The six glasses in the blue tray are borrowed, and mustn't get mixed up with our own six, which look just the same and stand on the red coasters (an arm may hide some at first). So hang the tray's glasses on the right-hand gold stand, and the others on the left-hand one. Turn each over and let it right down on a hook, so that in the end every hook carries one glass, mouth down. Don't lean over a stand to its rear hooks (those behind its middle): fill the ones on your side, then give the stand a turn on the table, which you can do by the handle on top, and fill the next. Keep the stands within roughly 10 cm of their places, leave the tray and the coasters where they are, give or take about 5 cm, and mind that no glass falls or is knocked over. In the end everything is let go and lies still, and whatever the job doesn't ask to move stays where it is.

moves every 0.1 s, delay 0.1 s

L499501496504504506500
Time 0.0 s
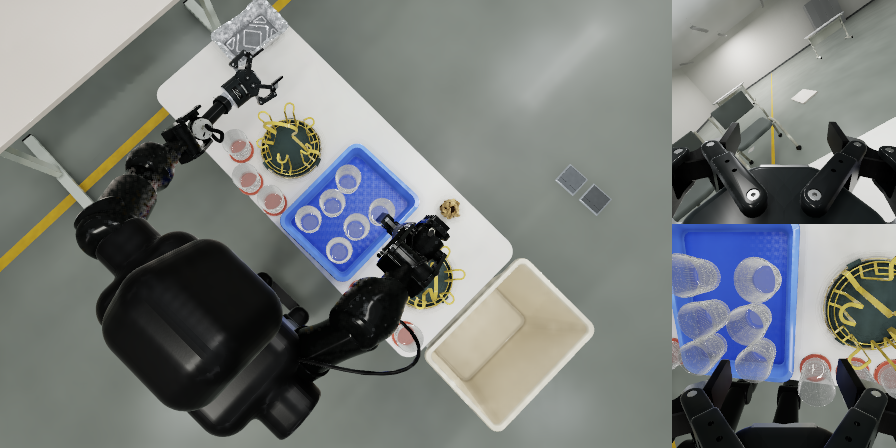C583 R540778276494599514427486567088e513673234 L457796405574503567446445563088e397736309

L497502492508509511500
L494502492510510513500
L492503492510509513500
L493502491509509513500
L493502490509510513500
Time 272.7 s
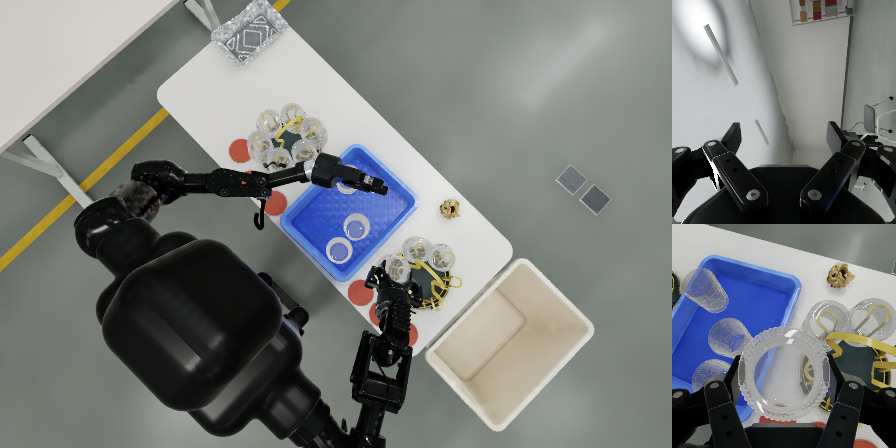C583 R540780257518576562408490538068e511721159 L530734297592481467478403494086e399741303

R500503499498500498490
R501503500498500498490
R501503500
R501502501
R502502500499500498490
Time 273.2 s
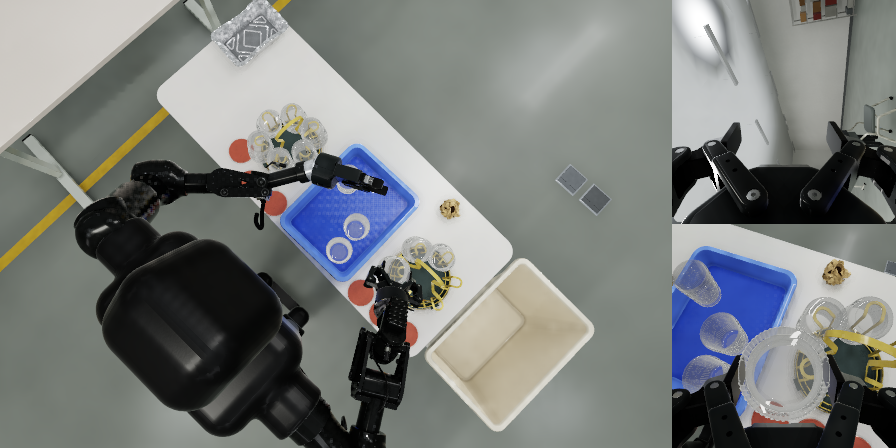C583 R540781257520578560408495538068e512722160 L530734297592481467478403494086e399741303

R502503500
R501503500499499499490e503496502
R501503500e504495502
R502502499498500498490
R502502499
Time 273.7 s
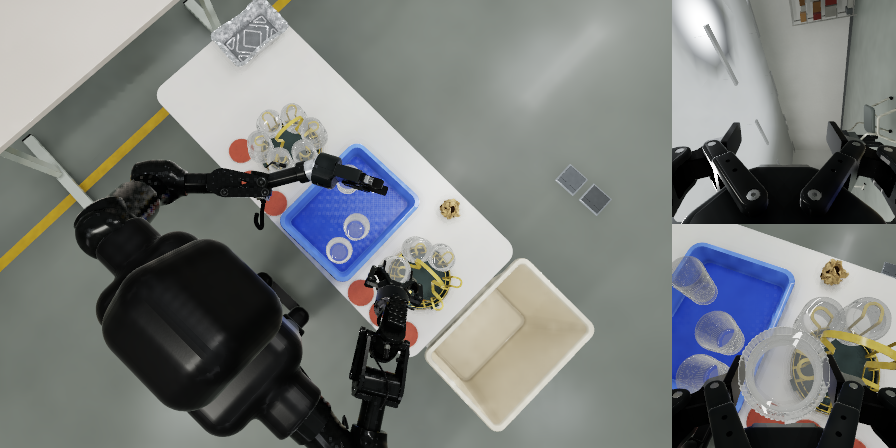C583 R541783257521578559407497537068e513722161 L530734297592481467478403494086e399741303

R501502500
R501502500499500499490
R501502500
hold
hold
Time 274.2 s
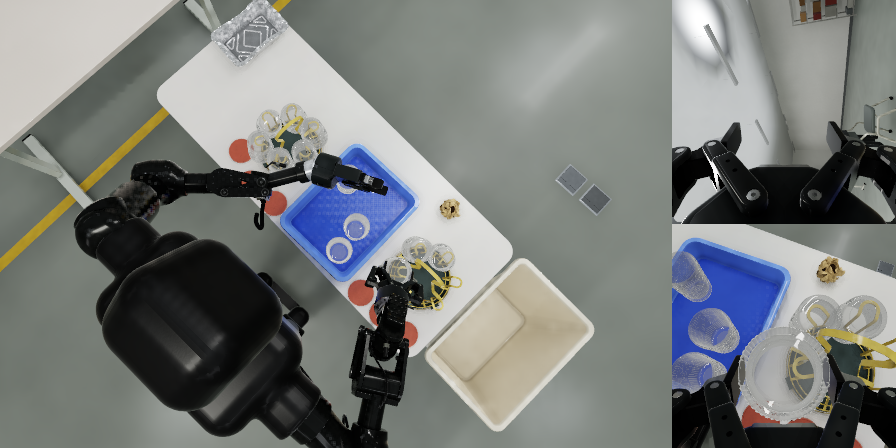C583 R541784257522579557407499537068e513722161 L530734297592481467478403494086e399741303

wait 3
L501507496502501502500e500499501
L504527487509503508500e502498504
L505554479518506515500e505495509
L502577479526508520500e507492513
L494595487534508524500e509490516
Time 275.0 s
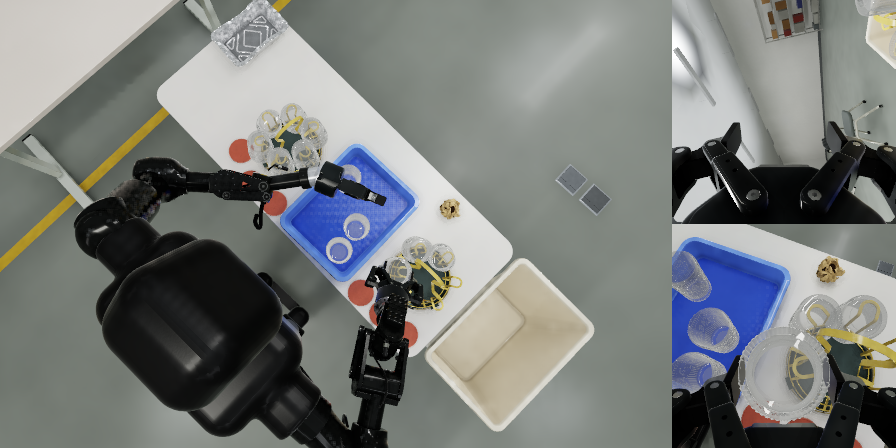C583 R541784257523579557407499537068e513722161 L531751290591503459492403477086e400740305

L484605503540509525500e510488517
L475604525543509525500e511486518
L468595547545507524500e510485518
L465576563545507521500e509485517
L466555571541507517500e508485515
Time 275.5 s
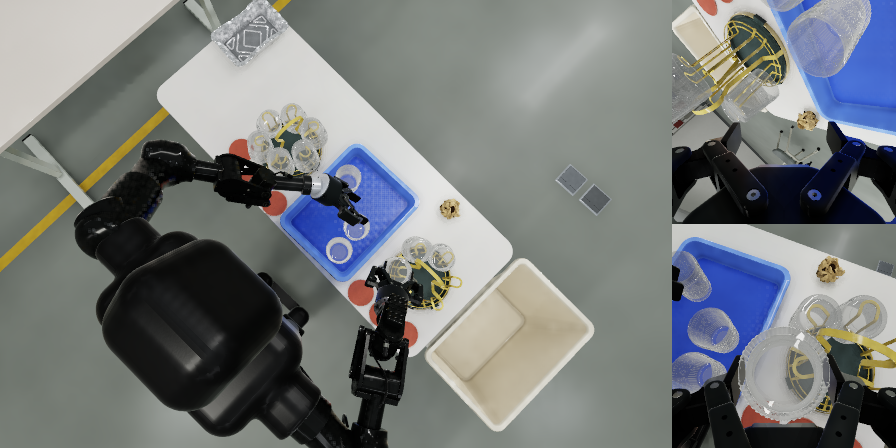C583 R541784257523579557407499537068e513722161 L519804299568569475520450416086e405734313

L472536569536506513500e507487513
L480520558528504509500e506490509
L490507536516503505500e503493506
L496501515506501502500e501497503
L499500504
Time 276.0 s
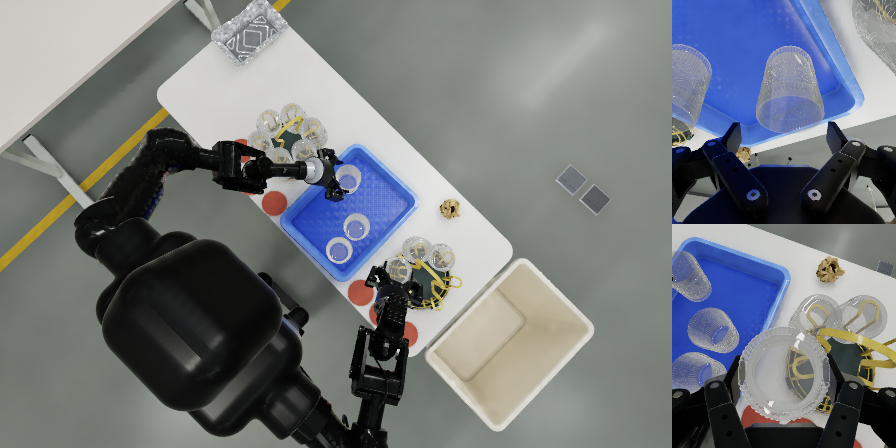C583 R541784257523579557407499537068e513722161 L507818325552585508517499402086e407729318

hold
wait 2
R502505500 L501502500
R505509500 L502504501
R505511500 L504504500
R506511500 L505504499
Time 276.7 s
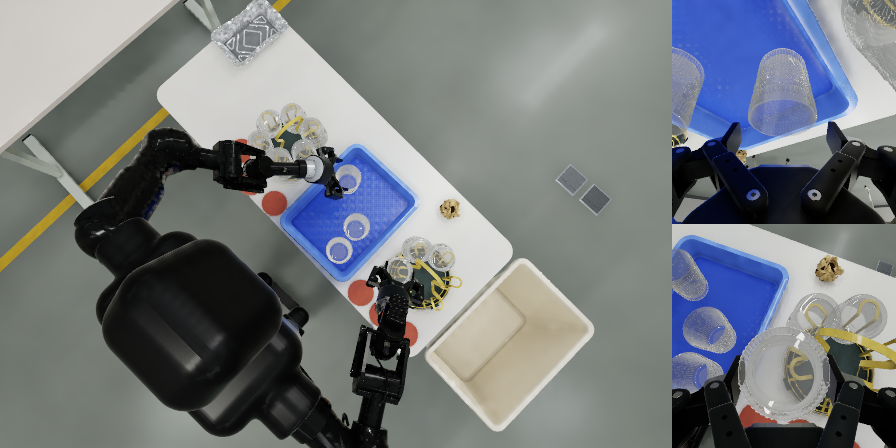C583 R543786257523579557407500537068e513724162 L507820326551585510518500402086e408729317

R506511499 L504504498
R506511499 L504504498
R505511499 L504505498
R504511500 L504505499
R502512500 L504504498
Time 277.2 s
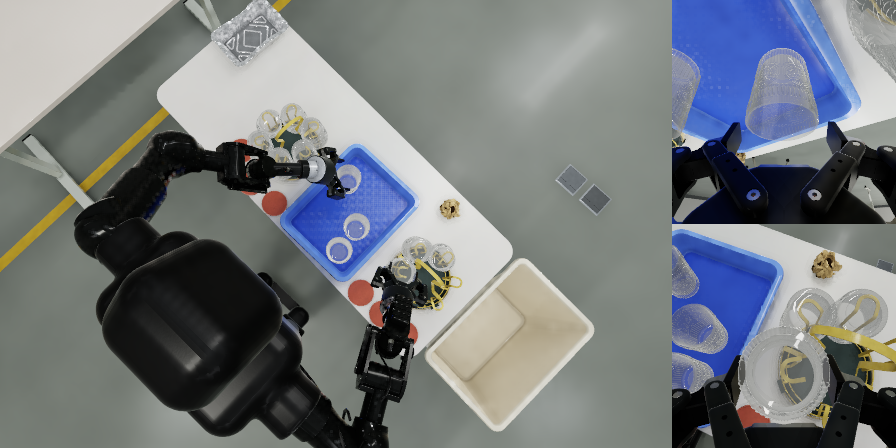C583 R546792257523579557407500537068e513726163 L509822327551585510518500402086e411730316

R500512500 L505504498
R500512500 L505504498
R500513501 L505504498
R500513501 L504504498
R500512501 L504504498
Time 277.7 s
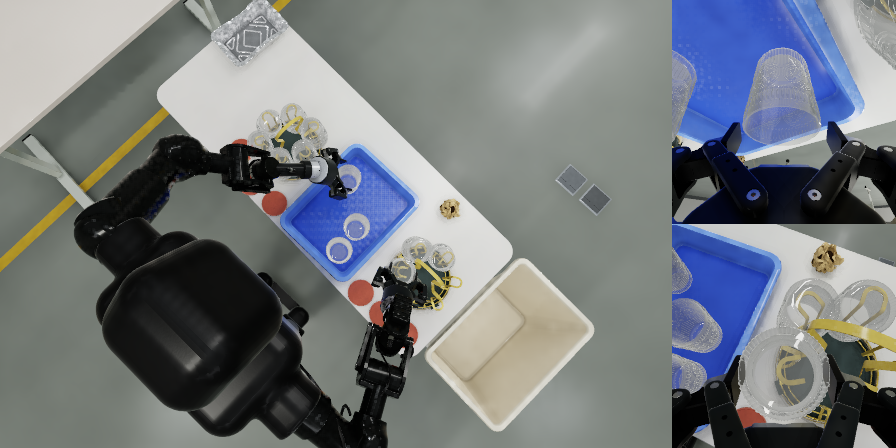C583 R546798257523579557407500537068e513730164 L510825327551585510518500402086e413732314

R500507500 L503503498
R499506500 L503502498
R500508500 L504503498
R500509500 L504503498
R500508500 L503502498
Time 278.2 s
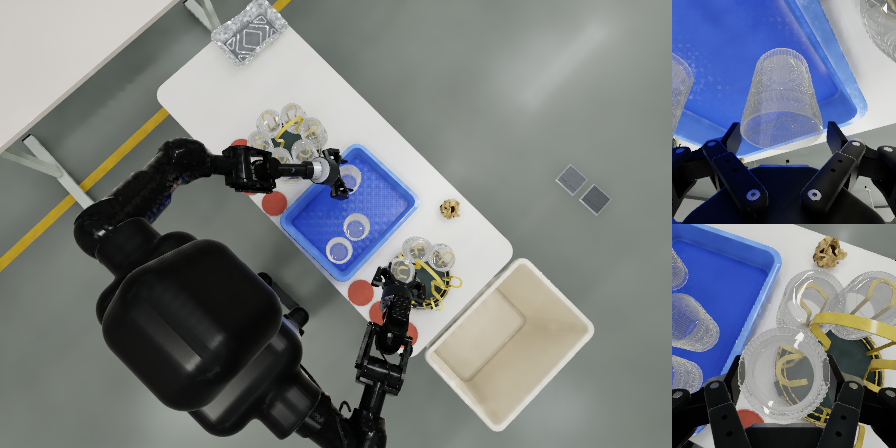C583 R547802257523579557407500537068e512732165 L511826327551585510518500402086e415732313

R500507501 L503502498
R499507500 L503502498
R499505500 L503501498
R499505500 L503501498
R499506500 L502502498
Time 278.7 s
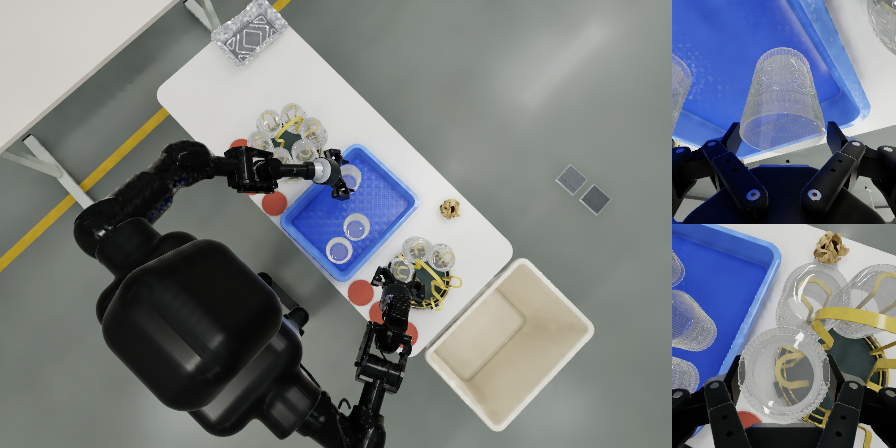C583 R547805257523579557407500538068e512734166 L512827327551585509518500402086e417733312

R499505500 L502502498
R500504500 L502501498
R500504500 L502501498
R500503500 L502501498
R499502500 L502501498
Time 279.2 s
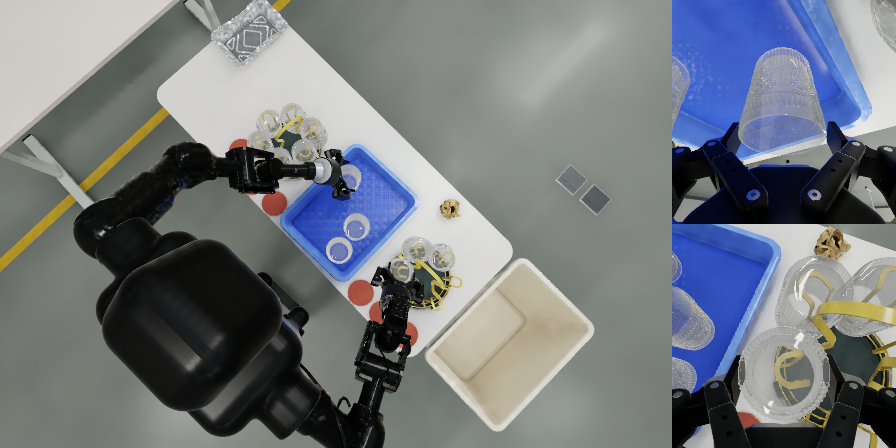C583 R547807257523579557407500538068e512735167 L512828327551585509518500402086e418733311

R500502500 L502500498
R500503500 L502500498
R499503500 L502501498
R499503500 L502501498
R500503499 L502501499
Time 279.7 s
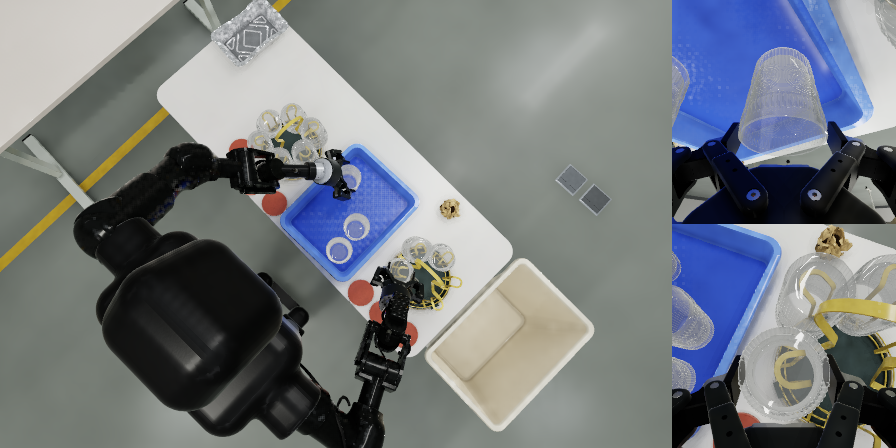C583 R547808257523579557407500537068e512735167 L513829327552585509518500402086e418734311

R500503499
R499503500
R499503500
R499503500 L501501499
R500503500
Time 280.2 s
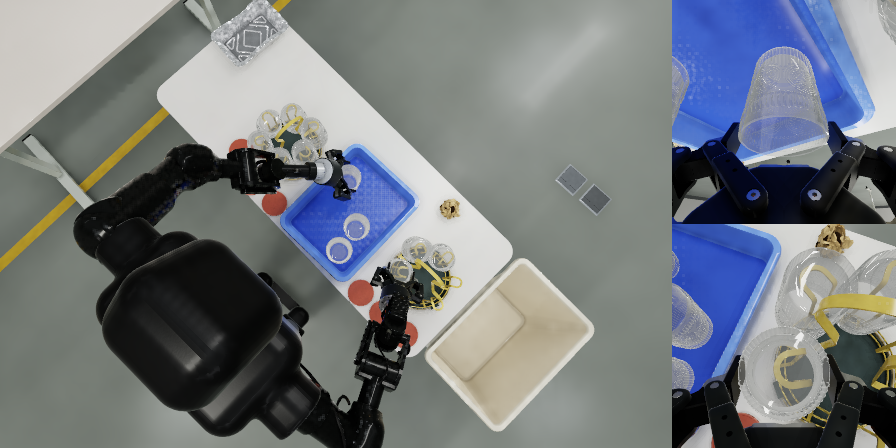C583 R547810257523579557407500538068e511736167 L513829327552585509518500402086e419734310

hold
hold
hold
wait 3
R500500500500500500514 L501500500500500500473
R500500500500500500510 L501500500500500500473
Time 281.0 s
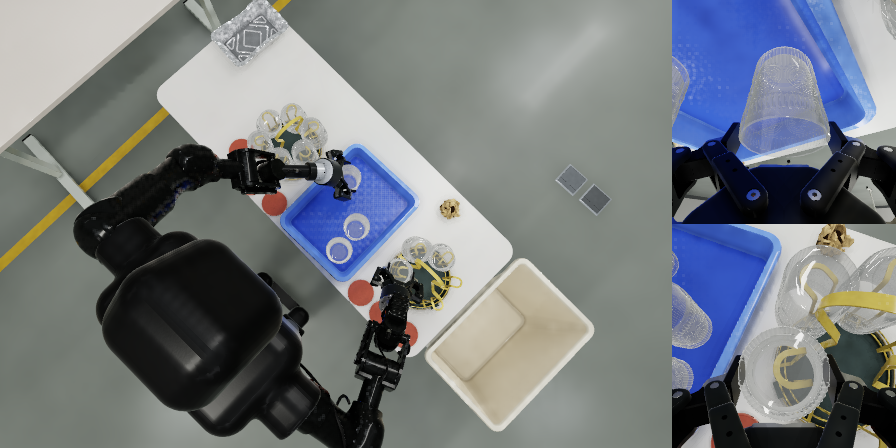C583 R547810257523579557407500537069e511736168 L513829327552585509518500402084e419734310

R500500500500500500507 L500500500500500500480
L500500500500500500480
L500500500500500500480
hold
R497492494 L500490500
R495485488 L500480500
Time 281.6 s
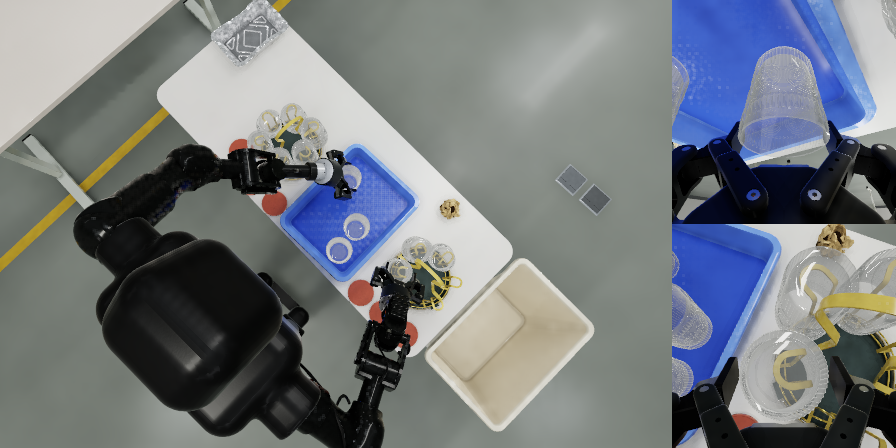C583 R546810257522579558407499537078e511735167 L513829326551585509517500401081e419733311

R496480483501501501500 L500469504499499498490
R495479483503501503500 L500465506498499498490
R495482490507502507500 L500469504493498496490
R496487497510503510500 L502473503488497493490
R497487501512503512500 L501475499486497492490
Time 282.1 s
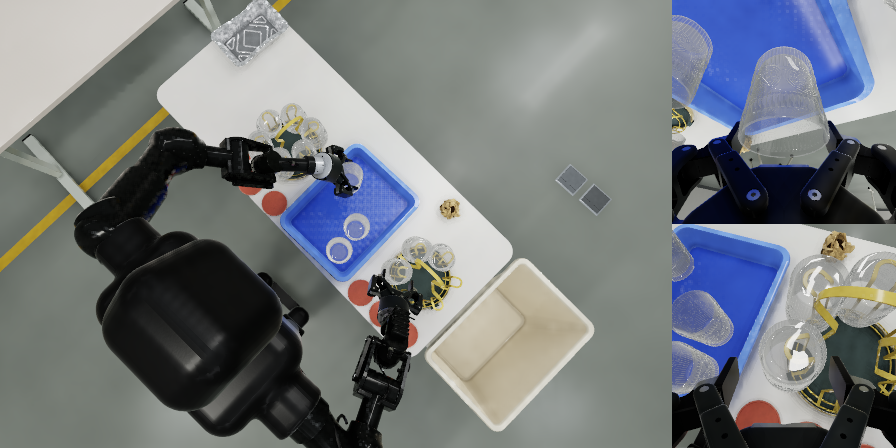C583 R543800252517575564408488538078e510727160 L514814325555583502518490402081e411728318

R497485503512504512500 L502474497485496492490
R497482506512504511500 L503471495484496492490
R495480508512503512500 L503469493484497492490
R495478509512503512500 L503470492485497493490
R494478511512503512500 L503471492486497493490
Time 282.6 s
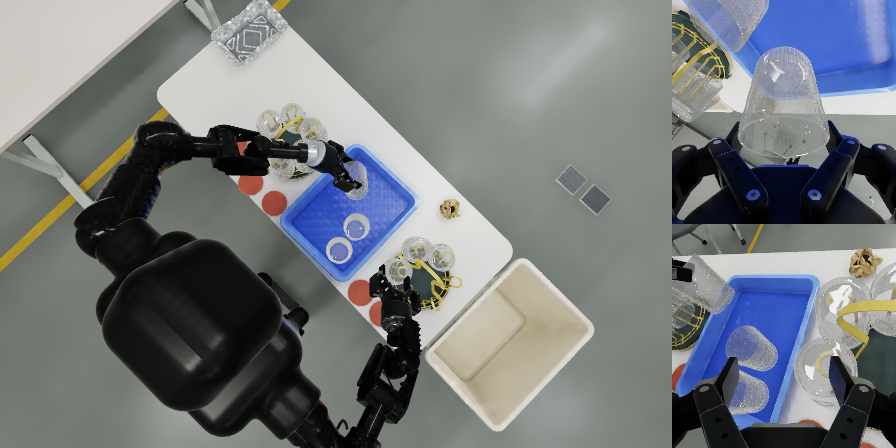C583 R539791256505561579417459537078e508726158 L516800321567572483520460410081e404726320

R493477512513503512500 L503470491486497493490
R492476513513504512500 L502469491485497493490
R492476512513504512500 L501468490486498492490
R490475513513502512500 L501469490486498492490
R491475513513502512500 L501468490486497492490
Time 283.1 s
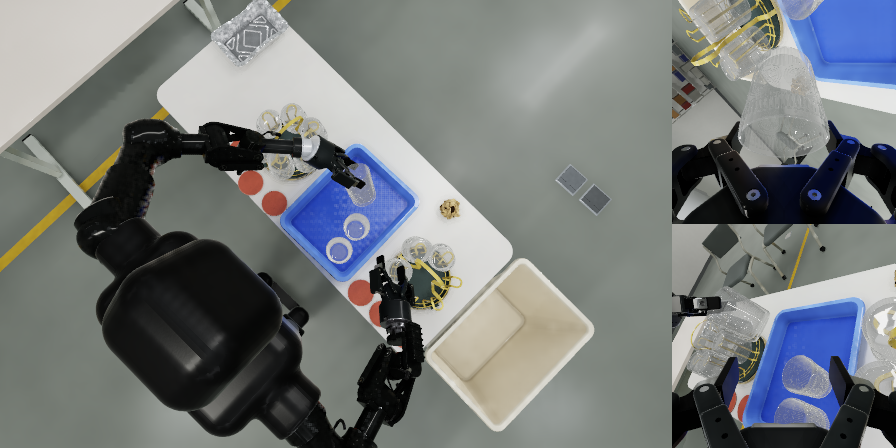C583 R535778263498541591431433528078e505729157 L518784316577556469517436425081e399725320

R491475513513503512500 L500468490486497492490
R490475512513503512500 L499467490485498492490
R489475512513502512500 L498468491485498492490
R490475511513502512500 L498467491486498492490
R490475511513503512500 L498468491486498492490
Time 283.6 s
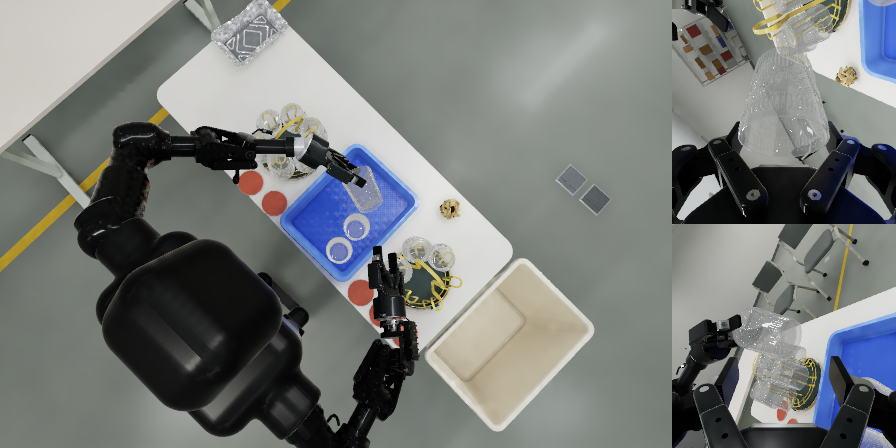C583 R530765270496517598449415513078e502734158 L519767311585534461509416446081e393726319

R490476511513503512500 L499468491486498492490
R491477510513502512500 L499468491486498491490
R492478510514502513500 L499468491486498491490
R491478510514502513500e483523508 L499469491485498492490
R491479510513502512500e481525509 L500469490485498491490
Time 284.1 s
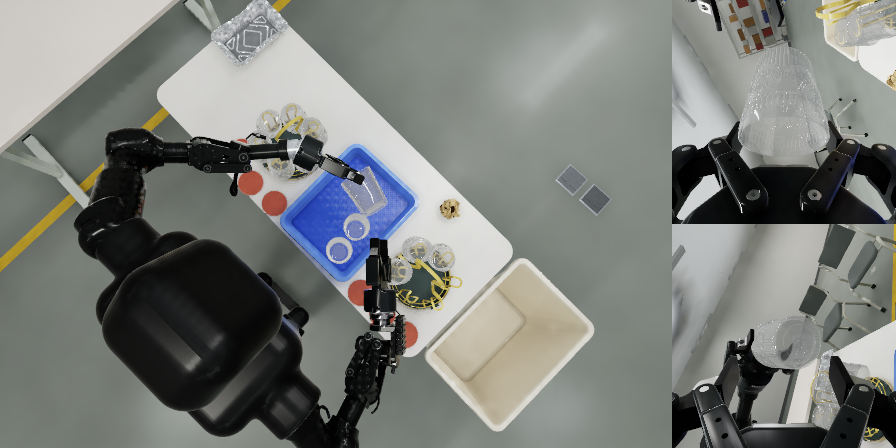C583 R525753275499492600470405492078e497742160 L518751306590511458497405469081e389728316

R493479508513503512500 L501470491486498491490
R496488504508502507500 L501483494491499495490
R498497501502500502500 L500493497497500498490e499505494
R500501500 L500497500
hold
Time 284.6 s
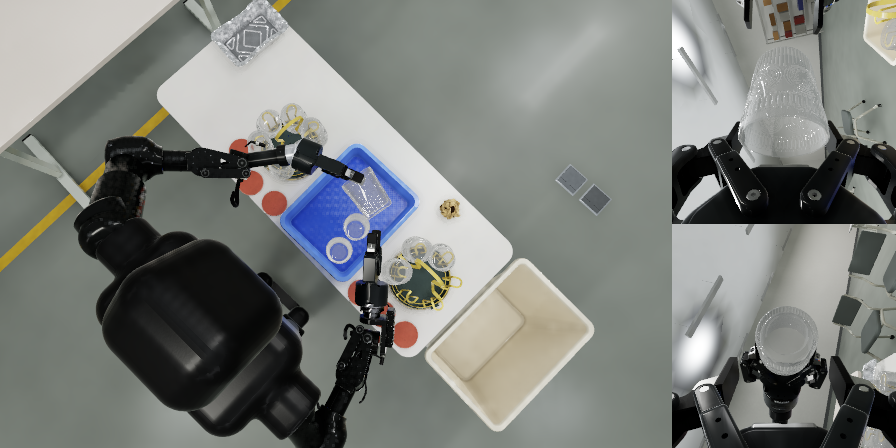C583 R523746278504478598482404479078e492749163 L518742304591496460489402483081e388731313

hold
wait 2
L500501487
L500503477
L500503479
L500502484
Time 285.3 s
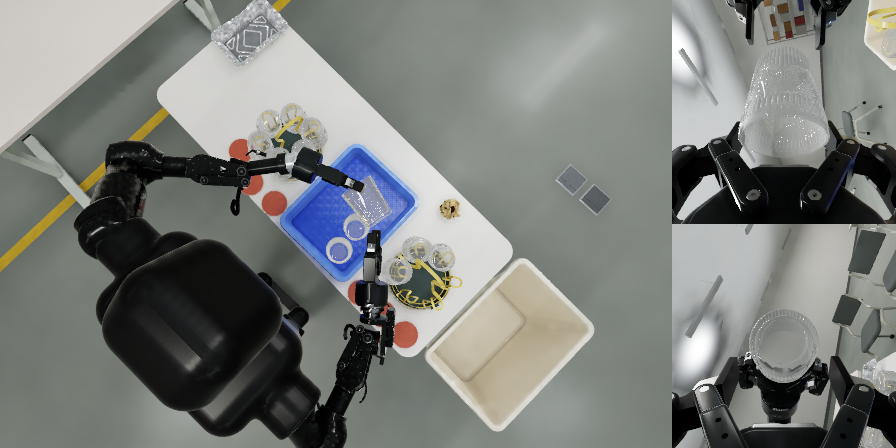C583 R523746278504478598482404479078e492749163 L518743298591496459489402483081e388733311

L500503485
L499503484
L499502488
L500501493
L500501494
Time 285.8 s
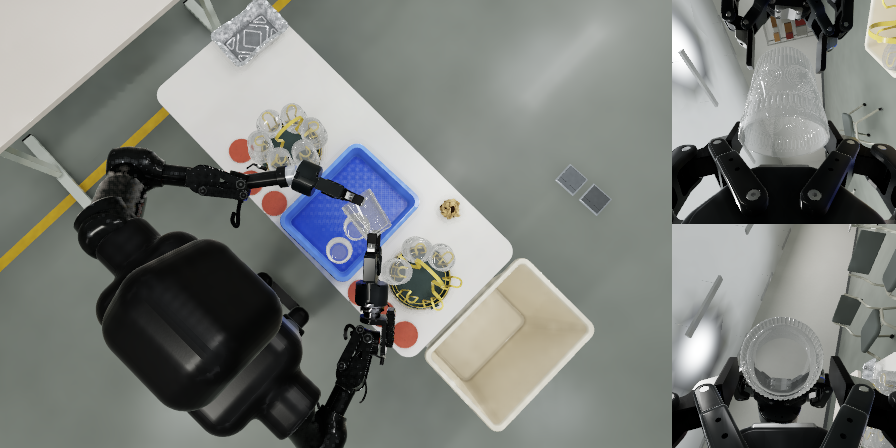C583 R523746278504479598482404480078e492749163 L518744291591496459488402484081e387735308

L500502493e498505492
L499502492e498506492
L499502493
L499501493
L500501495
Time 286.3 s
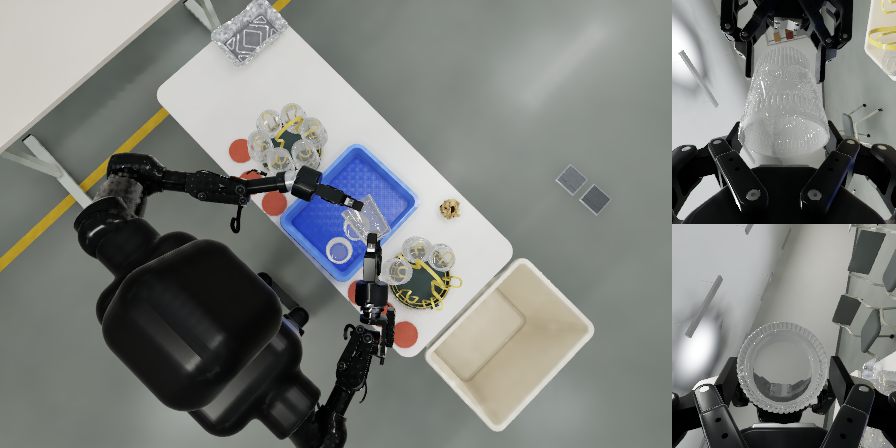C583 R523746278504479598482404480078e492749163 L518745288591496460488402483081e387737306

L500501498
hold
hold
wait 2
R500500500500500500477
R500499500500500500477
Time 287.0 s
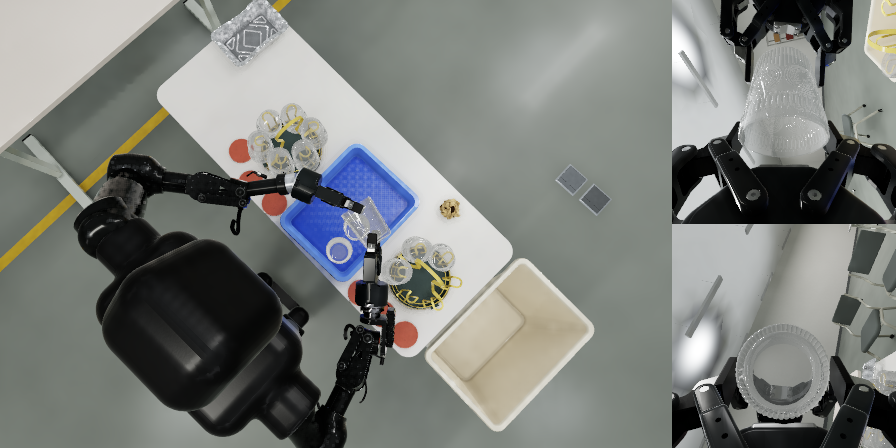C583 R523746278504478598482404479074e492749163 L518745287591496459488402484081e387737305

R500500500500500500485
R500500500500501500486
R500500500500501500486
R500500500500500500486
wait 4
L500500499500500500514
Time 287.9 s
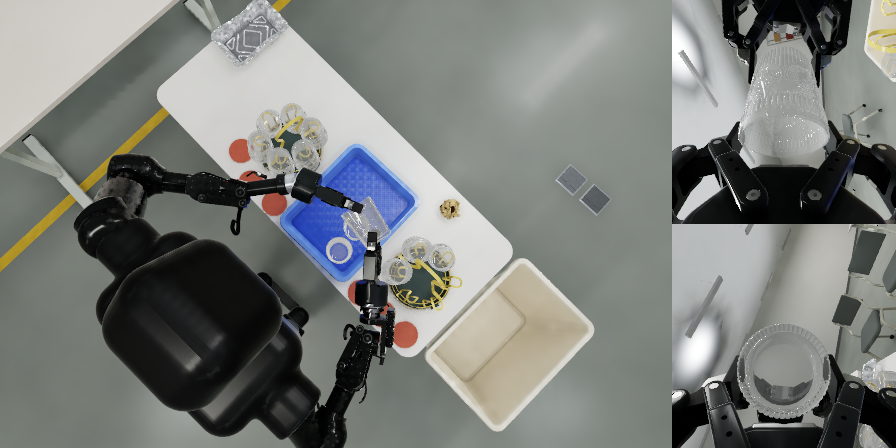C583 R523746278504478598482404480069e492749162 L518745287591496460488402484081e387737305

L500500499500500500508
L500499500500500500506
hold
hold
hold
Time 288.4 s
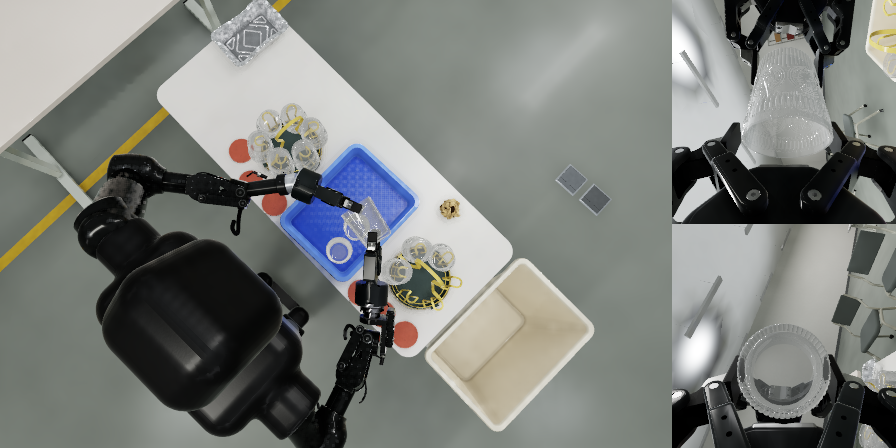C583 R523747278504479598482404480069e492749162 L518745287591496459488402484087e387737305

hold
L496500506
L492500511
L490500516
L490500516
L491500515
L494501509
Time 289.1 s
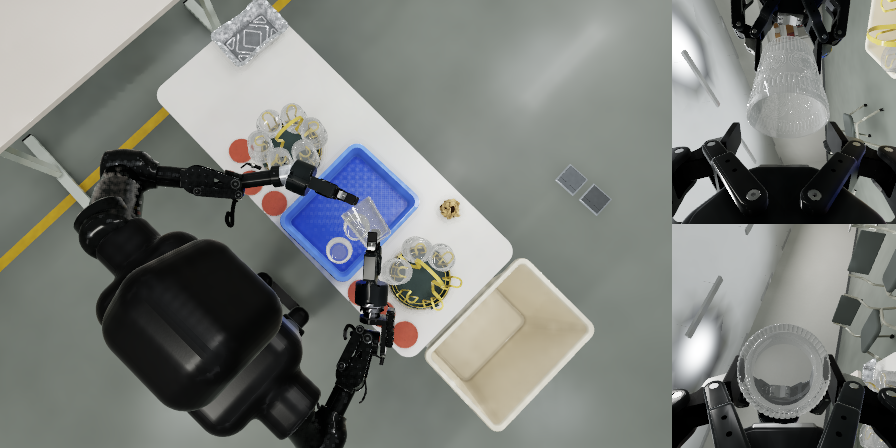C583 R523746278504479598482404480069e492749163 L514744292591495459488402484087e384735307

L495502507
L495501508
L495501509
L495502508e495501496
L495502507e495501495
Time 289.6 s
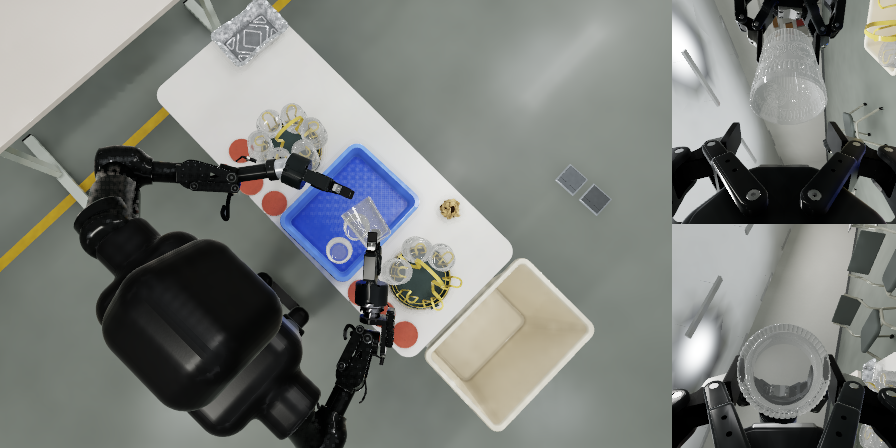C583 R523747278504479598482404480069e492749163 L512743296591495459488402483087e382733308

L495502506
L497501504
L499502503
L499502502
hold
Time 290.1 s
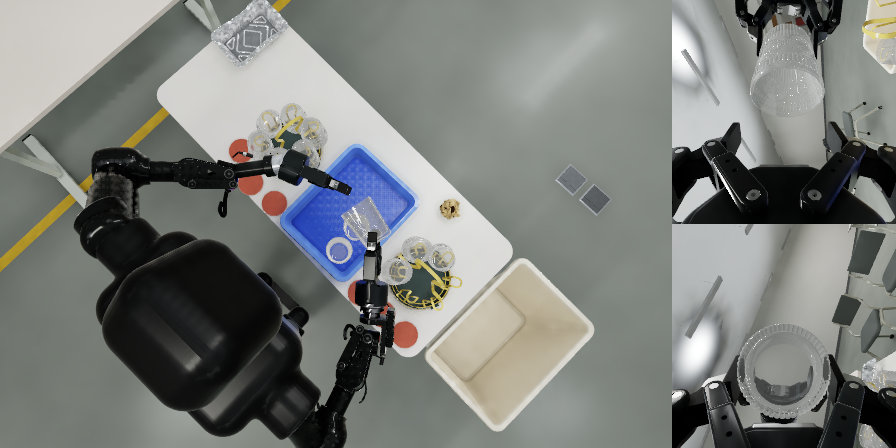C583 R523747278504479598482404480069e492748162 L511743298591496459488402484087e381733307

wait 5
R500506498496500498490e500497497
R501523490485499490490e501486488
R505544476470498479490e503471477
R514560459457498471490e505457471
R525565441450497466490e508448472
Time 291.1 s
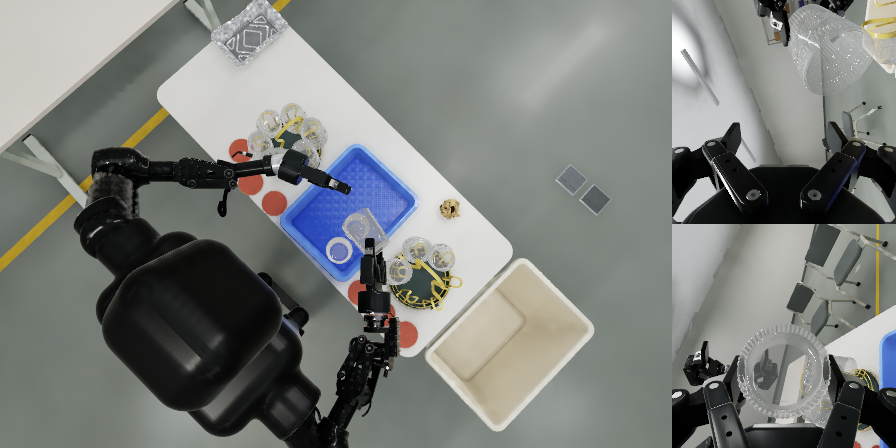C583 R524761271501510599461408510069e493741157 L510744298591496459488402484087e381733307

R537556428448496462490e511443478
R546538426450495462490e513443486
R547517435457494465490e514449494
R541500453468493471490e512461500
R525495474481495482490e508476502
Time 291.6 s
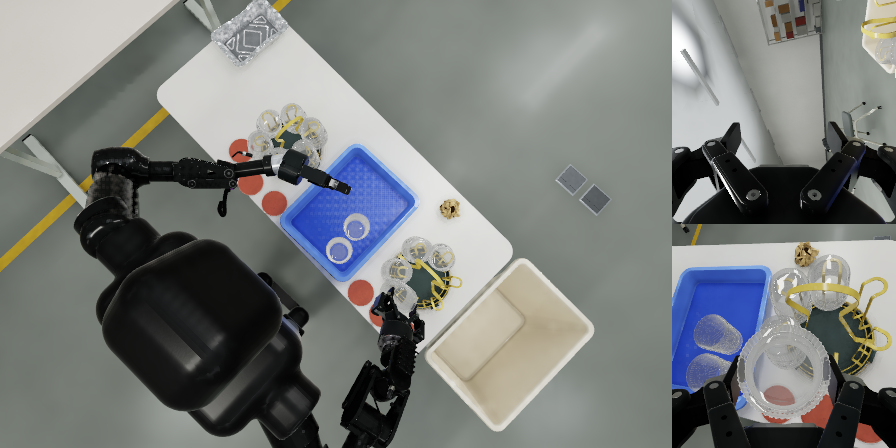C583 R546781237526576560419484556069e498716148 L510744298591496459488402484087e381733307

R510496492493498493490e504490501
R501499499
hold
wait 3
L502505496501500501500e502501500
L506518487504503505500e506502500
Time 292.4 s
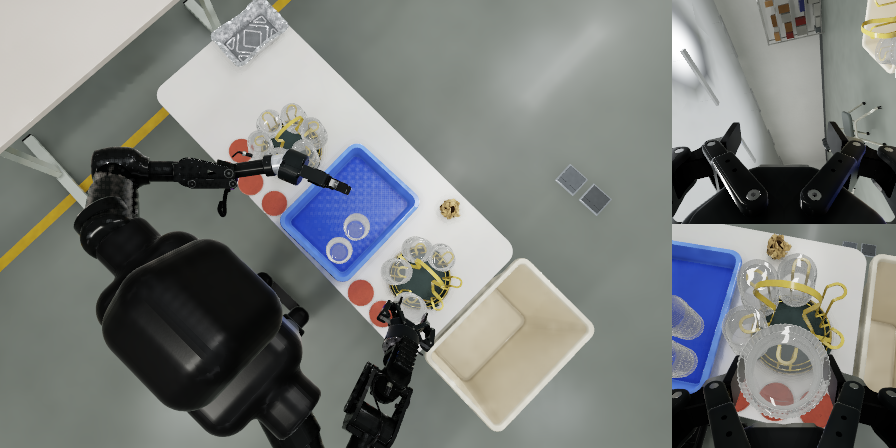C583 R550780233533579552416499555069e500710149 L510744298591496460488402483087e381733307

L510536474508506511500e512504501
L513551464512509515500e518506503
L512563458516511517500e525507503
L508571459520513519500e529507503
L503576463525514520500e532506503
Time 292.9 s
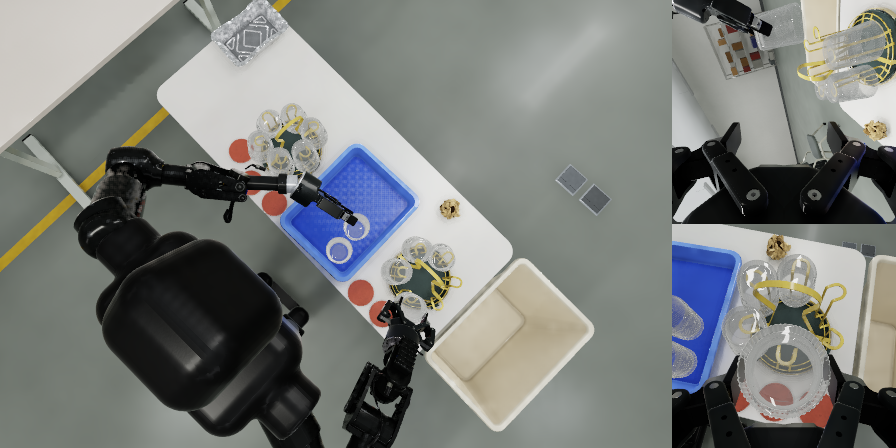C583 R550780233533579552416499554069e500710149 L514771282581529450510408463087e389735309

L499575473529514519500e535504503
L497569485532514516500e537502503
L498559501535514513500e537500502
L500547514536513511500e535499501
L505533522535511507500e533498500
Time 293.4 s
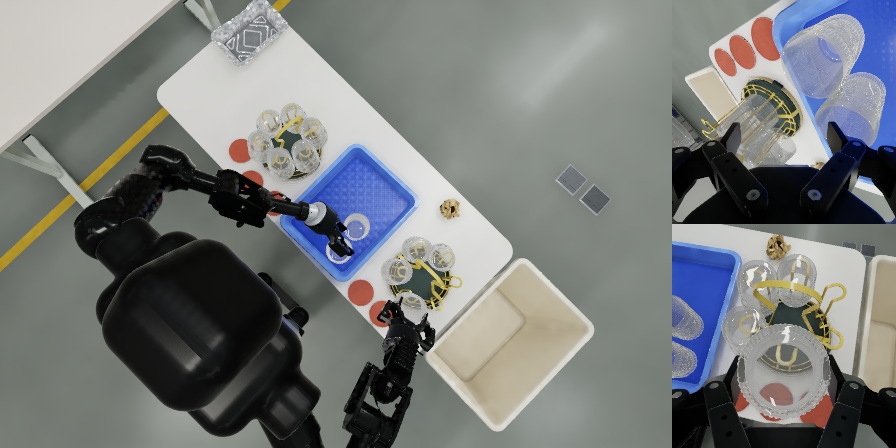C583 R550780233533579552416499554069e500710149 L510810276552579466520450416087e405736310

L509520526532510504500e529497499
L511508526527508502500e524496499
L511501520521506500500e519496499
L509498511512504499500e512498499
L506497503504501499500e505499499
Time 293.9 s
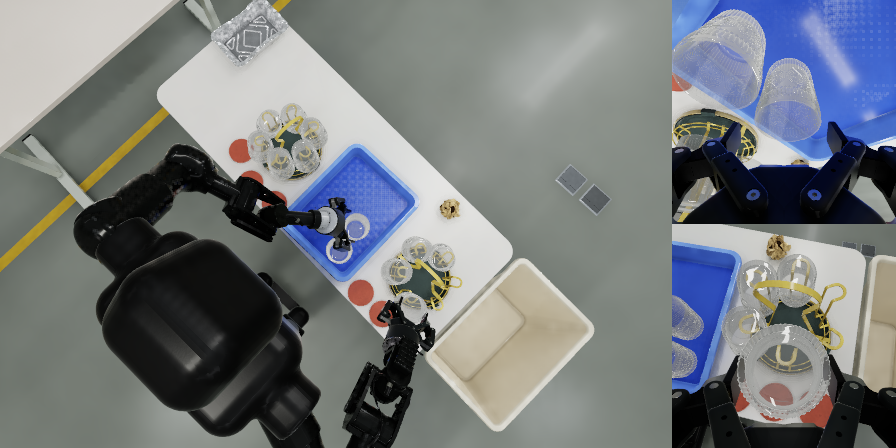C583 R550780233533579552416499554069e500710149 L513819288543590501509497400087e416735310

L503498500
L502499498
L502499499
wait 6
R500504500
R500508500
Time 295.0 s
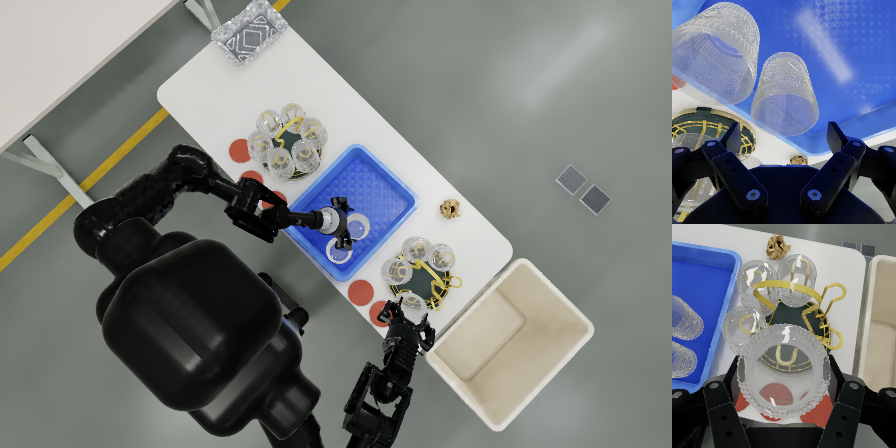C583 R550780233533579552416500554069e500710149 L514818289544590503509499400087e418735310

R500510499
R500509500
R502511503
R504512505
R503508504
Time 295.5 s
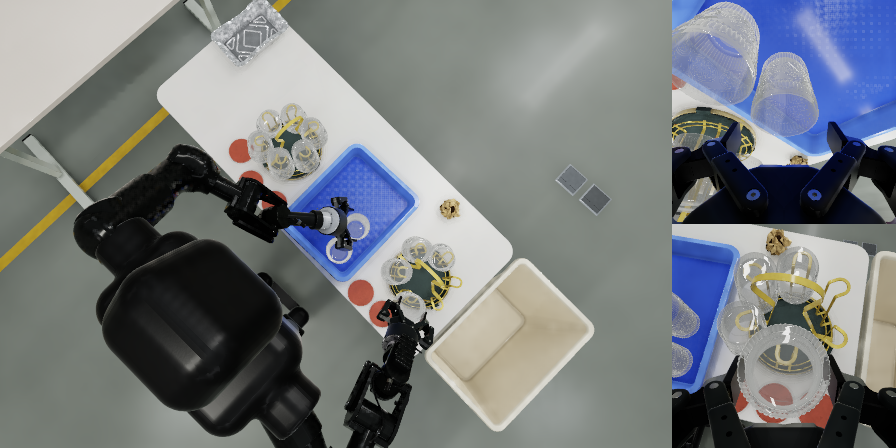C583 R550785233533579551416500554069e501712150 L514818289544590503509499400087e418735310

R503508505
R504511505
R503508504
R503508505
R503511506
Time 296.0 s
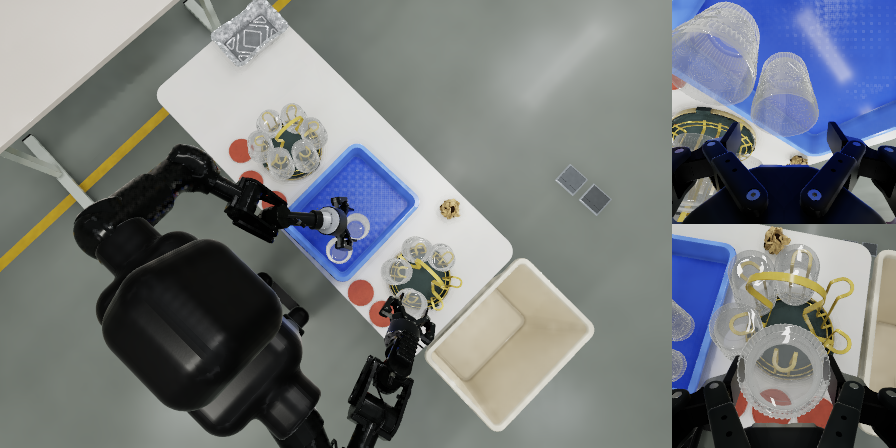C583 R552790235533579552416500554069e503716152 L514818289544590503509499400087e418735310

R501508504
R500509502
R500513501
R498511502
R498510503
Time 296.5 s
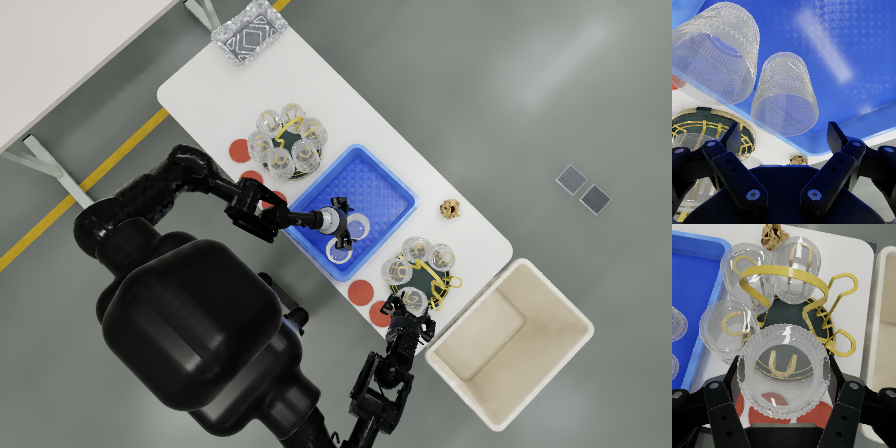C583 R553795236534579551416500554069e504721153 L514818289544590503509499400087e418735310

R499512502
R498510502
R499509502
R499511502
R498511501
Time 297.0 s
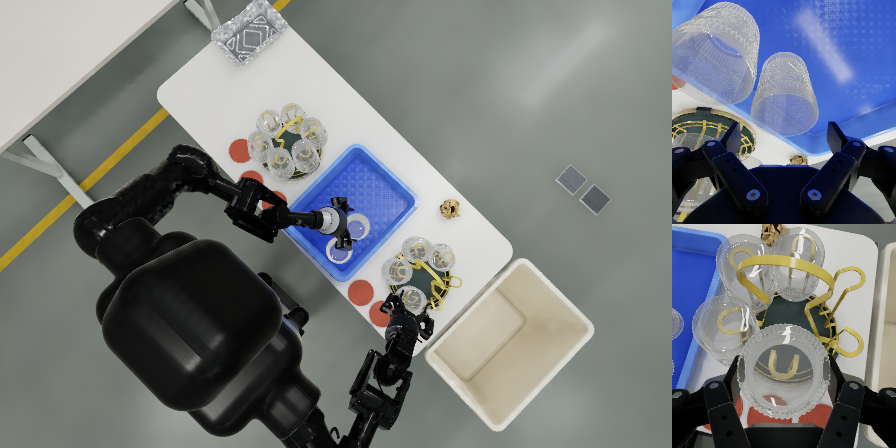C583 R553799237534579551416501554069e504725154 L514818289544590503509499400087e418735310

R498509502
R498509502
R498509502
R498508502
R499507502
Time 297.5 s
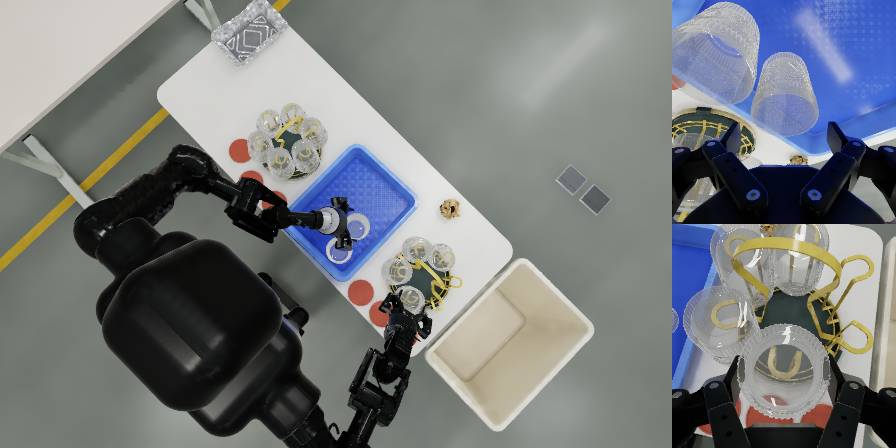C583 R553804237534579551416500555069e503728155 L514818289544590503509499400087e418735310

R498507502
R498506502
R498506502
R499505501
R498505501
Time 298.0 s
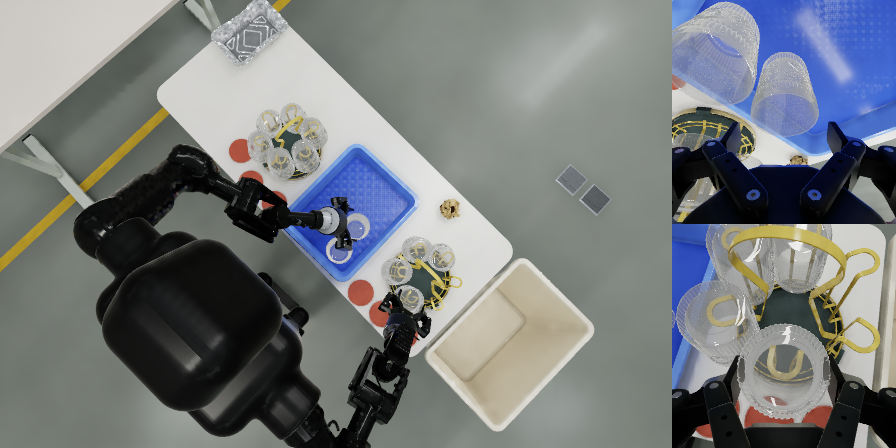C583 R553806237534579551416500555069e503730156 L514818289544590503509499400087e418735310

R498504501
R498504502
R499504502
R498504502
R498503501
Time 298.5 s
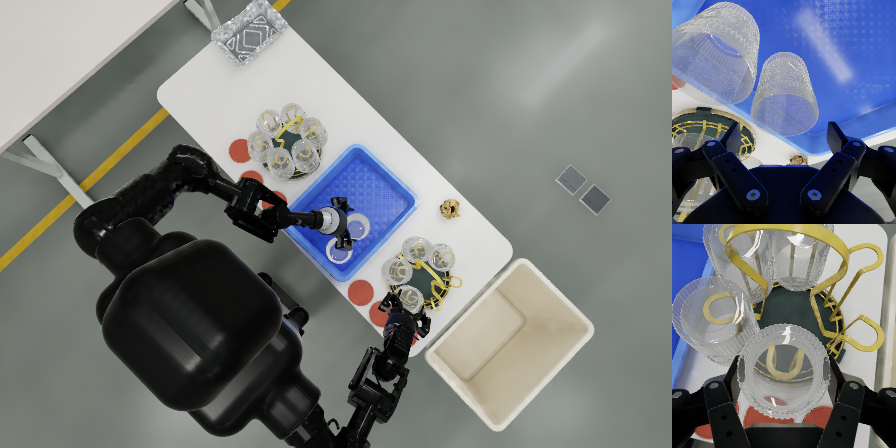C583 R553808237534579551416500555069e503731156 L514818289544590503509499400087e418735310

R498503501
R498504501
R498504501
R498503502
R499503502
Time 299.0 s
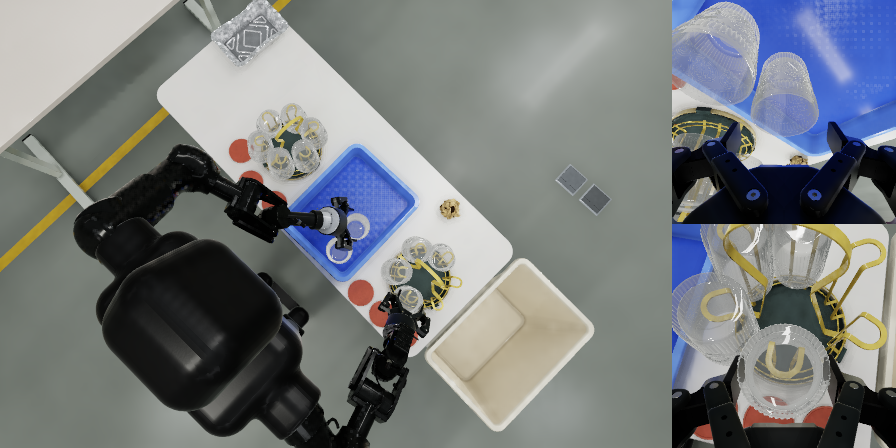C583 R553809237534579551416500555069e503731157 L514818289544590503509499400087e418735310

R498504502
R498504501
R498504501
R499502501
R498501502
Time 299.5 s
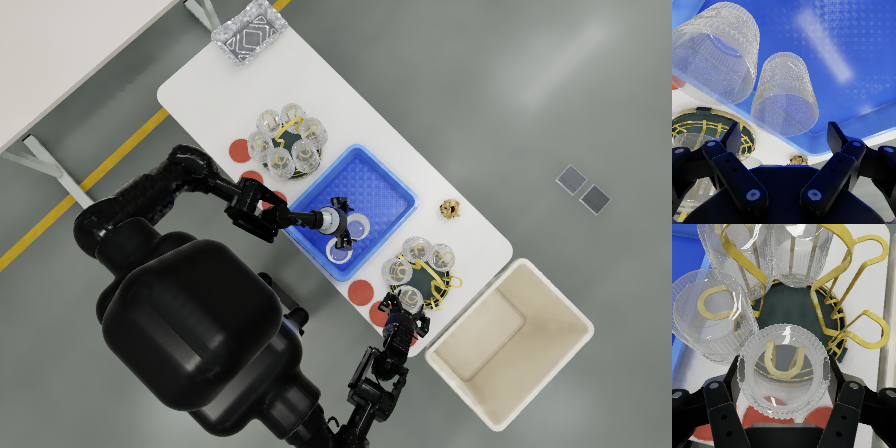C583 R553810237534579551416500555069e503732157 L514818289544590503509499400087e418735310

R498501502
R498501501
R498501501
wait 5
R500500500500500500514
R500500500500500500509
R500500500500500500506
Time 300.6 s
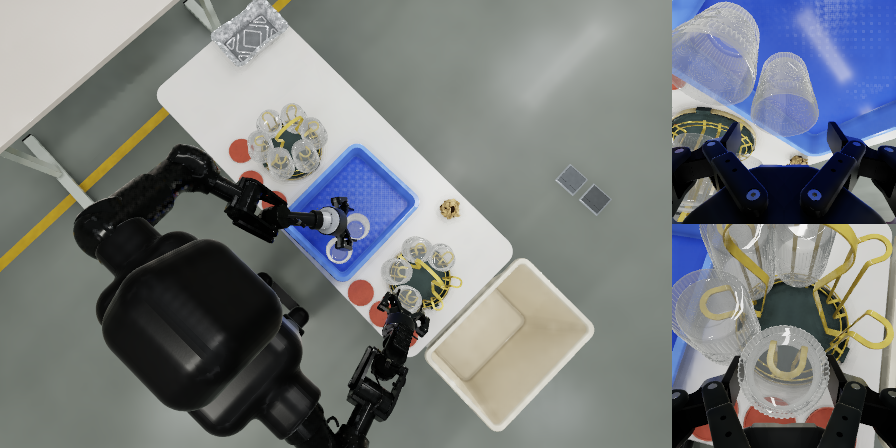C583 R553811237533579552416500554074e503732157 L514818289544590503509499400087e418735310

hold
hold
hold
R496492494
R493483489
